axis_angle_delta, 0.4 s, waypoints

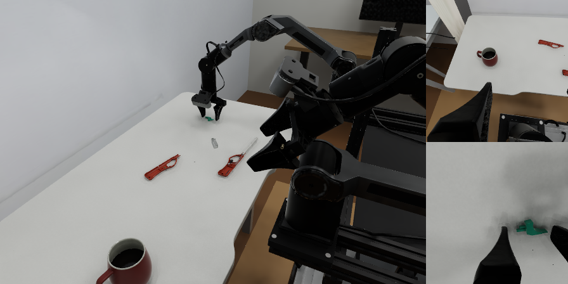R 470 -278 20, -3 0 -100, 99 -11 -3, 61. L 87 327 341, 73 9 -67, 13 -99 0, 100. Camera -15 738 611, 35 -76 -54, -91 -42 0

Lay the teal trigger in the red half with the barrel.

right position: 0.4 0.0 -0.9; rotation: -0.09 -0.98 0.17 1.5; gripper: 6.0
